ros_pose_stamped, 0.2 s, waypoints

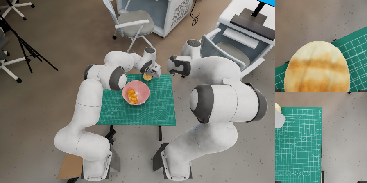R 467 -292 253, 1 1 -100, 0 -100 -1, 78. L 605 -92 43, -3 0 -100, -45 -89 2, 76. Camera -154 2 1137, 49 -1 -87, 0 -100 1
right_pose: {position: {x: 0.4674, y: -0.2918, z: 0.2532}, orientation: {x: -1.000, y: 0.001, z: -0.003, w: 0.003}}
right_gripper: {position: 0.0780}
left_pose: {position: {x: 0.6051, y: -0.0917, z: 0.0430}, orientation: {x: 0.973, y: -0.229, z: -0.016, w: 0.006}}
left_gripper: {position: 0.0758}

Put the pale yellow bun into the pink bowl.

right_pose: {position: {x: 0.4672, y: -0.2918, z: 0.2533}, orientation: {x: -1.000, y: 0.001, z: -0.002, w: 0.004}}
left_pose: {position: {x: 0.6169, y: -0.0946, z: 0.0236}, orientation: {x: 0.972, y: -0.233, z: 0.000, w: 0.000}}
left_gripper: {position: 0.0780}
